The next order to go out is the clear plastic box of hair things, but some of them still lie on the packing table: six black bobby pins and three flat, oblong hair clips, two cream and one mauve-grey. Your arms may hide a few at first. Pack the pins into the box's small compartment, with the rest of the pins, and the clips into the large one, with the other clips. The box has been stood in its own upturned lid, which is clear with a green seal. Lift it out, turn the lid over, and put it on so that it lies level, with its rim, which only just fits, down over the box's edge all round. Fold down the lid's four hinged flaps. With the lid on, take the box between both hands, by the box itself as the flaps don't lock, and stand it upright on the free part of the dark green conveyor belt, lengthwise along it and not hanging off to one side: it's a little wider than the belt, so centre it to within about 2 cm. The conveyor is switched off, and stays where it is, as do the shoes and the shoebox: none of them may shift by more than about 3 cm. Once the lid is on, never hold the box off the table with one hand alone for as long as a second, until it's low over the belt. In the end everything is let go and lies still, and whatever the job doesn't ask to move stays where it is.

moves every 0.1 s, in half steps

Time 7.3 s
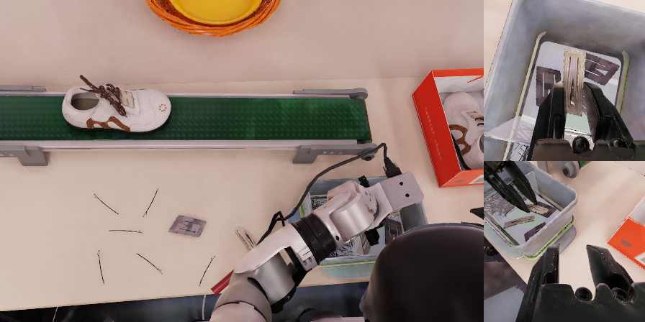C564 R618689322438557554566501575026e622655257 L587701325559579517531497405017e527664293

L510500499506504499513
L510494499504504499510
L510494498
L510494498
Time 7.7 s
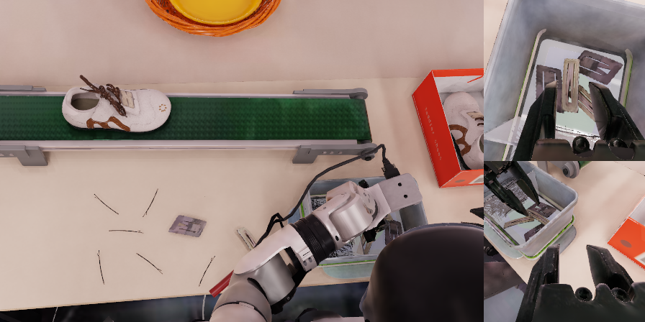C564 R618689322438557554566501575026e622655257 L587702325559579517531497405027e527664293

L512490497504504499500
L508492500
L496484499504510501500
L483476496504516501500
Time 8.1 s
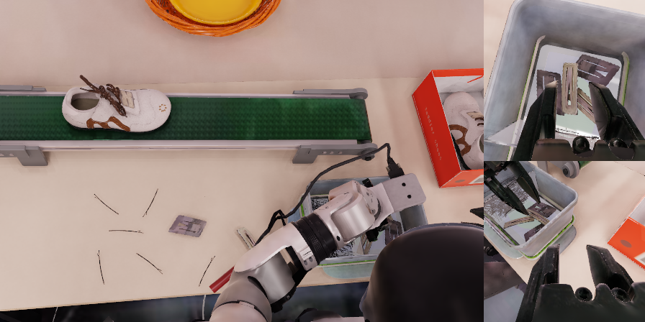C564 R618689322438557554566501575026e622655257 L587700326560579517527500404027e525663294

L454456491509536504500
L434440484510552506500
L411444475510564514500
L406458462505570521500
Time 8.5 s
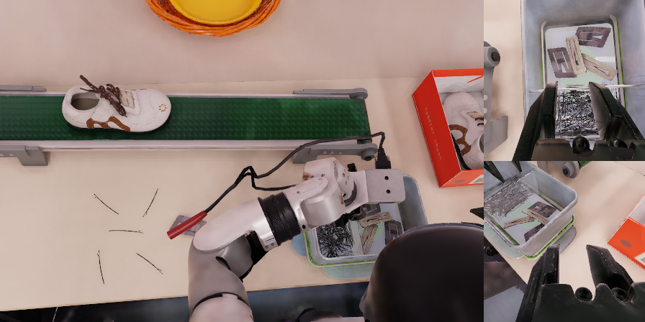C564 R618689322438557554566501575026e622655257 L575692326558581509503509400027e513658300

L392478464507570527500
L382492466507568529500
L379500469507568529500
L378500475507568529500
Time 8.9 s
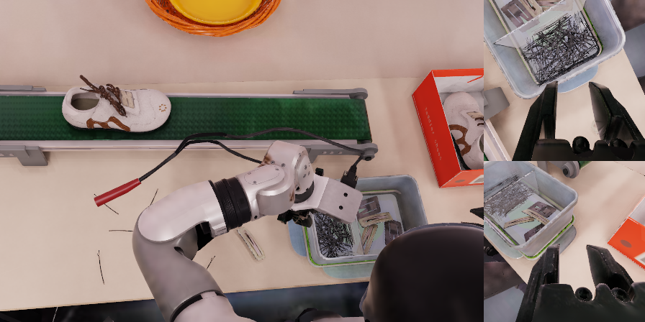C564 R618689322438557554566501575026e622655257 L549691319538592489455508411027e495648301

L390518483509568527500
L400538486506568525500
L422552493505558521506
L433556496503548518506e496492499
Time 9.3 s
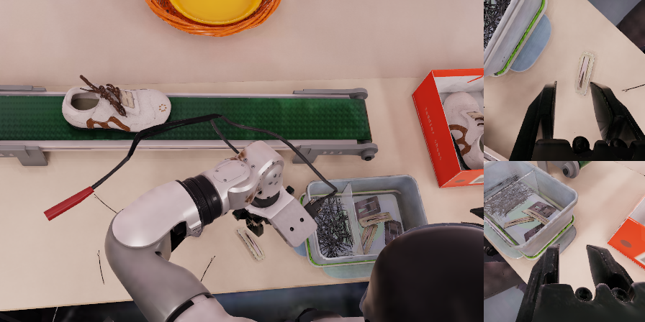C564 R618689322438557554566501575026e622655257 L532698316518596481423502436031e489645299

L453542502501532512500e501492504
L466528503500520508500
L481514505501506504500
L492504508
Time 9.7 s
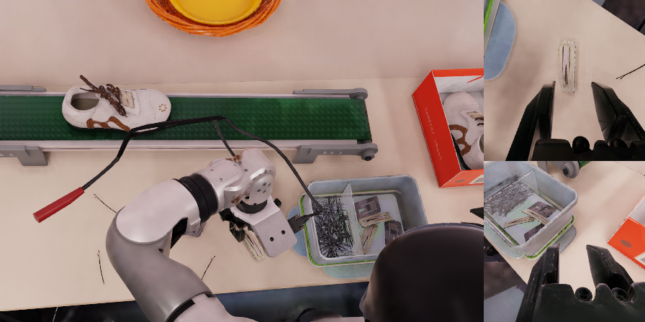C564 R618689322438557554566501575026e622655257 L527703315511597478415498448033e489644299

L494498510
L496498509
L496496509
L496496509
L496496509
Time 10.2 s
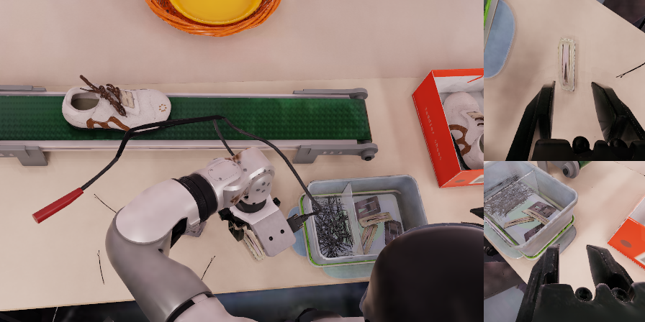C564 R618689322438557554566501575026e622655257 L527703315511597479415498447033e489644299

L498498507
L499498504
hold
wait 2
L506514492500502500500
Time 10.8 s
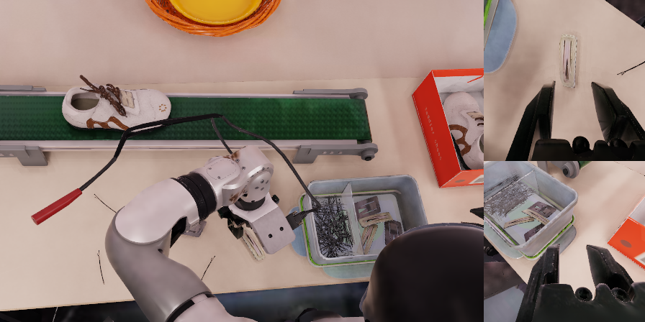C564 R618689322438557554566501575026e622655257 L527703316511597480416498446033e489645299

L513528486500504500500
L514536484500506502500
L513534484
L506528490
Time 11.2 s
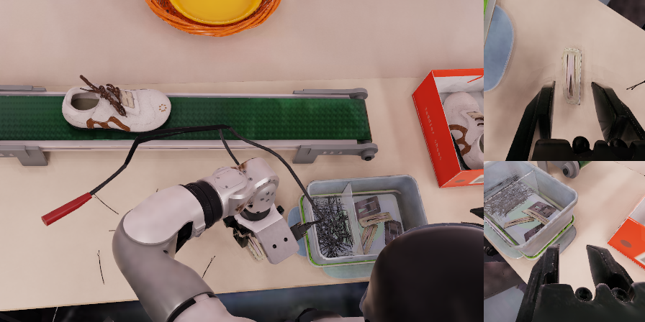C564 R618689322438557554566501575026e622655257 L529708313511597479414499448033e491647299

L502524493
L501518496
L501516496
L499514494
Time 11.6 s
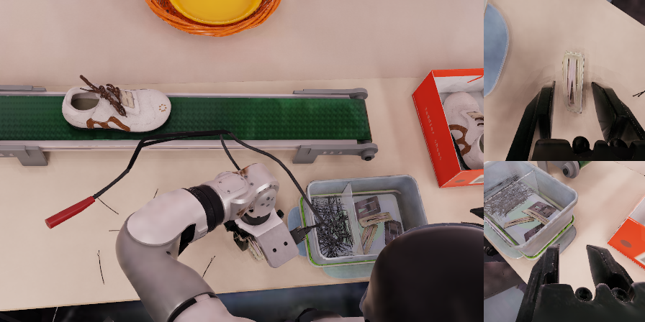C564 R618689322438557554566501575026e622655257 L530711313511597480415498448033e492649299

L496512493
L496508493498502500467
L496508493498502500467
L496508493499502502482
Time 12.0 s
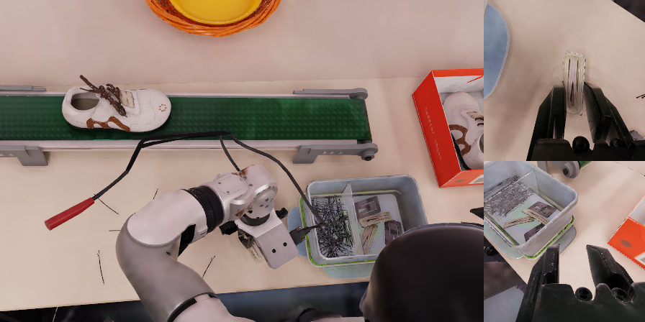C564 R618689322438557554566501575026e622655257 L530711313512597480414500448016e492649299

L494506493499500502485
L494506491499500502485
L496506491497500503485
L494506493
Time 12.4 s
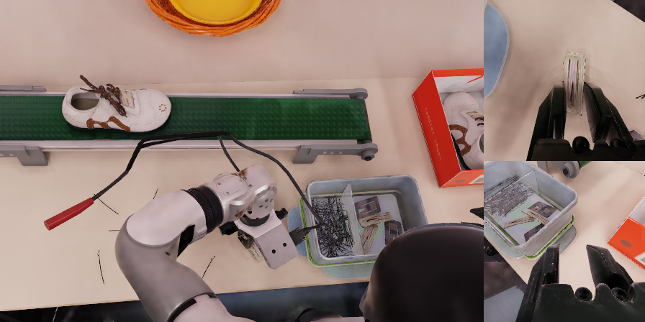C564 R618689322438557554566501575026e622655257 L530711313512597481414500448016e491649299

L496506493
L496506493
L496506493
L498492492
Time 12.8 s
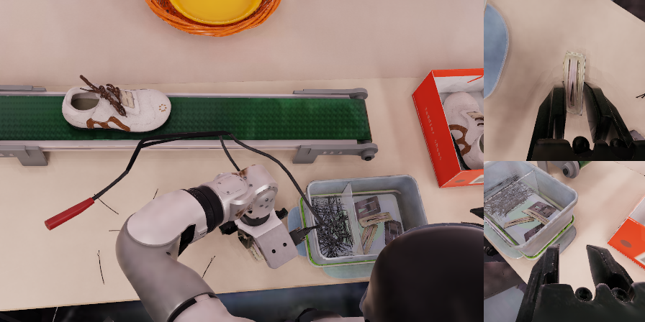C564 R618689322438557554566501575026e622655257 L530711313511597480414500449016e491649299

L498480492
L507458494495486495490
L525440502494472485490
L541432506490456478490
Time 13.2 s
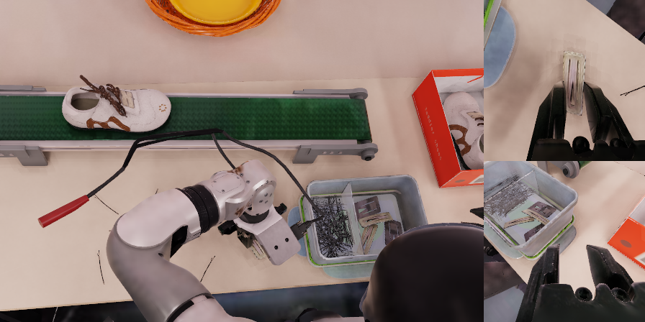C564 R618689322438557554566501575026e622655257 L530705312515597479420499439016e489647298

L550432508489448474490
L550434508487444472490
L547438507487444472490
L541446506490452476490
